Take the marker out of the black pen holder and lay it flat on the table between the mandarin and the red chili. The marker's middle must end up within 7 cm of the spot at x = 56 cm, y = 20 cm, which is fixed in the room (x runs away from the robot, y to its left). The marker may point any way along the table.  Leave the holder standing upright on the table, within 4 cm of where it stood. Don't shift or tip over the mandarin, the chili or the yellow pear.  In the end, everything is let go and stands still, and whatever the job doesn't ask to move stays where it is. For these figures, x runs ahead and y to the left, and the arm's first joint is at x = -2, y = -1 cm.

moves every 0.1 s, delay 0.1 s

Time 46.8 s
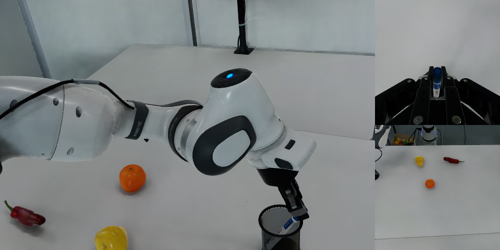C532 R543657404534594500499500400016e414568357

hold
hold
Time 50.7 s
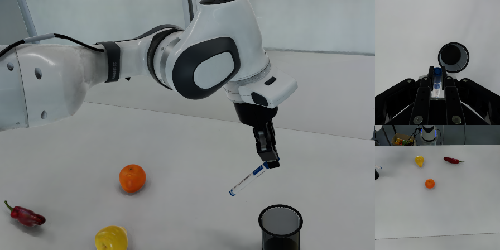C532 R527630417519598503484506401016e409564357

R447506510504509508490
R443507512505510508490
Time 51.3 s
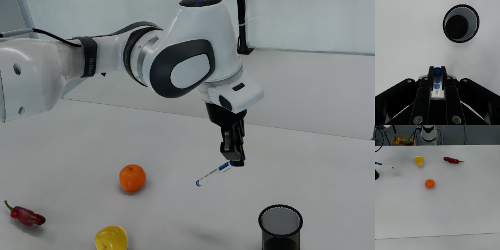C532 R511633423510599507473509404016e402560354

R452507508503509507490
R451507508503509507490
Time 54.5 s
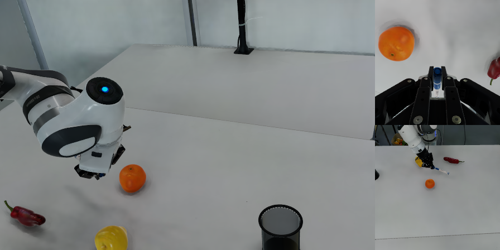C532 R422659459467585540423501436016e381550346

R467523501500507501490
R471530499499505500490
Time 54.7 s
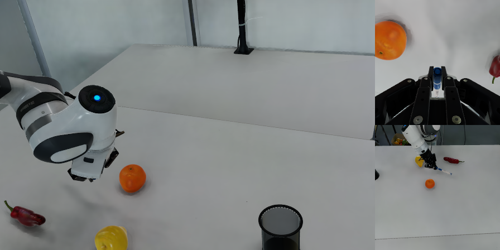C532 R416663461467584542422500437016e381550347

R477533499499505500490
R480536499498504499490
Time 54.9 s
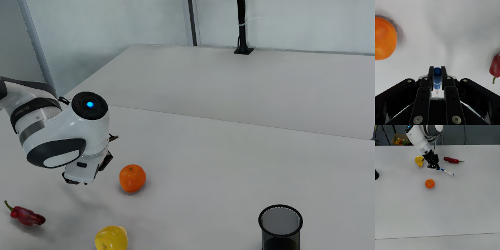C532 R412666462466584543421500438016e380550348

R483535498498503498490
R487528497499502498490
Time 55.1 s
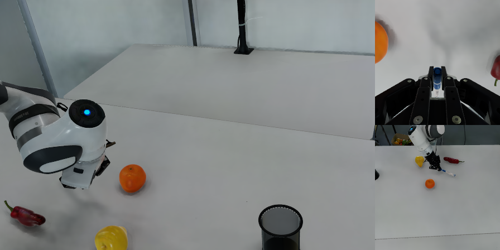C532 R409671463466584542421499439016e381551350

R492524495499502498490
R496521493499502498490
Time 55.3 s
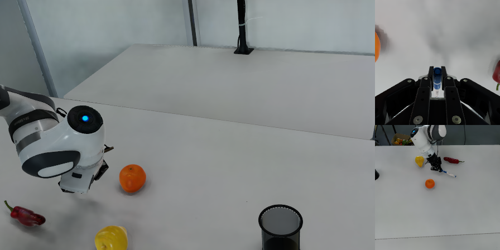C532 R408674464466584542421499439016e381552352

R498519492499502498490
R498517492499502498490
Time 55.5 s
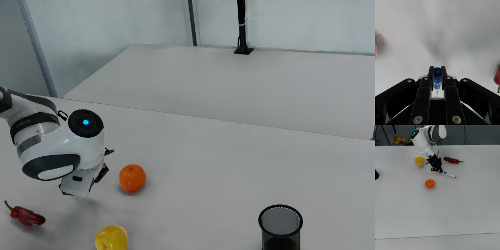C532 R408676464466584542421498439016e382552354

R497516493499502497490
R497516493499502497490
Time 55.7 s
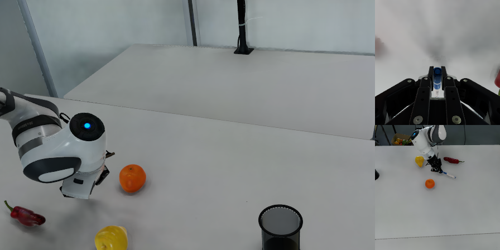C532 R408678464466584542421498439016e382553355

R497516493499502497490
R497515492
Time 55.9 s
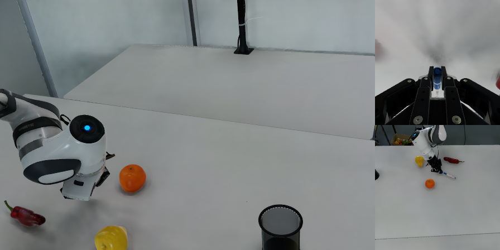C532 R408679464466584542420499439016e382553355

R497512492
R498509492
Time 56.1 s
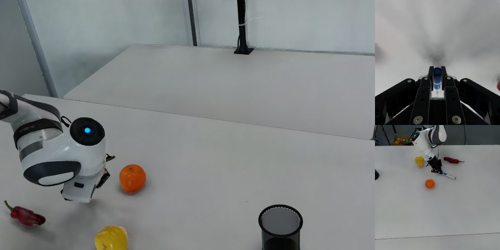C532 R407680464467584542420499439016e383553356

R498506492
R498505492
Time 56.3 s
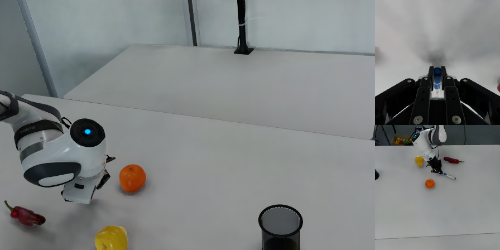C532 R407681464467584542420499439016e383554356

R498505492
R498505492
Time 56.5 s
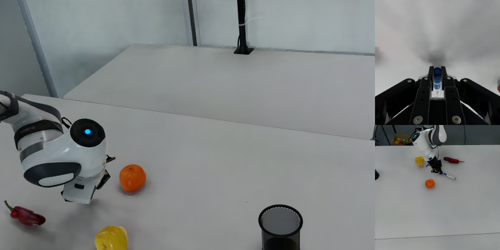C532 R408681464467584542420499440016e383554356

R497504492
R497502493
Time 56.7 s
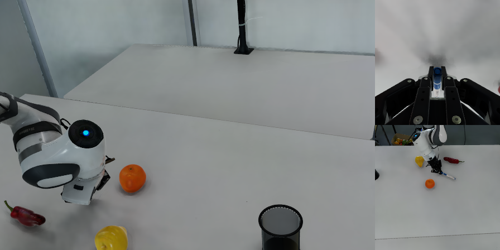C532 R407682463468585542420500440016e382554357

R498499495
R500497497
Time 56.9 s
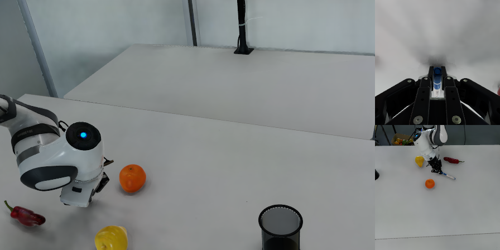C532 R407683463469585542420500440016e382553356

R500497497
R500497498
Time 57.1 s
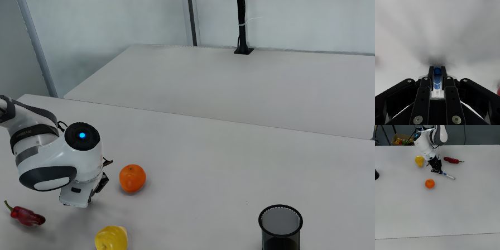C532 R407683462469585542420500440016e382553356

R501498499
hold
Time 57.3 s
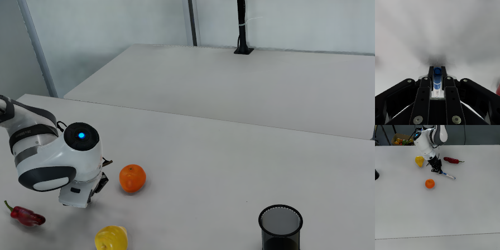C532 R407682462469585542420500440016e382553356

hold
hold
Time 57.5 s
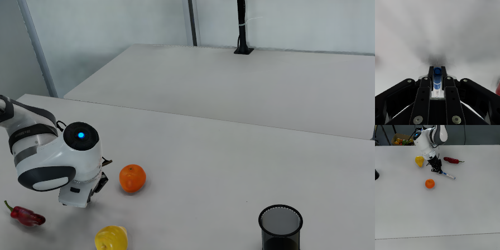C532 R407682462469585542420501440016e382553355

R500500500500500501525
R500500501500500501525
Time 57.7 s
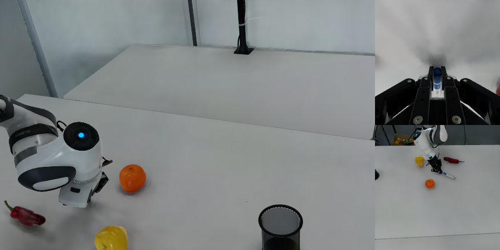C532 R407682462469585542420500441016e382553355

R500500501500500501525
R499500501500500501514
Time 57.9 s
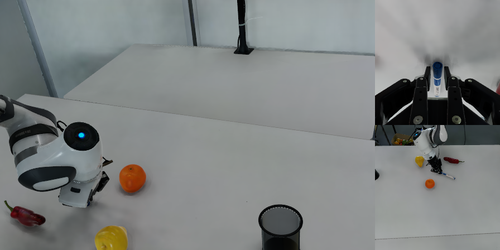C532 R407682462469585542419500441040e382553355

hold
hold
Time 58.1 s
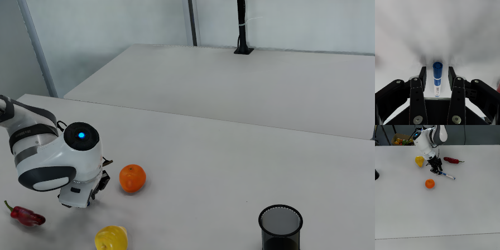C532 R407682462469585542419500441041e382553355

hold
hold
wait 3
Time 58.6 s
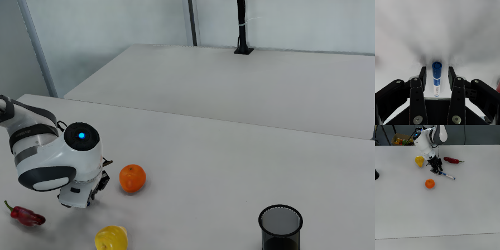C532 R407682462469585542419500441041e382553355

R502491499
R504482498
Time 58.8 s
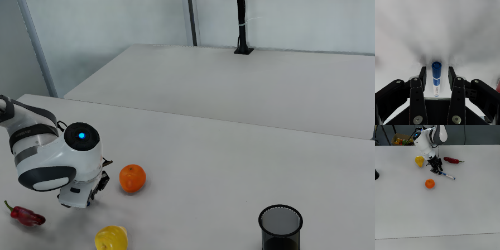C532 R407682462469585542419500441041e382553355

R506466495
R507453492
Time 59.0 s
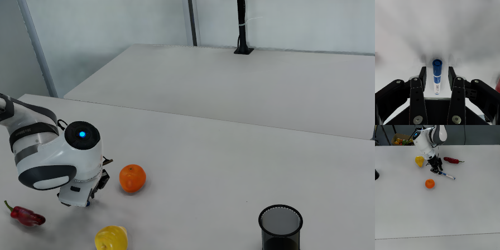C532 R407679462468585543419499441041e381552353

R506445489
R506442488
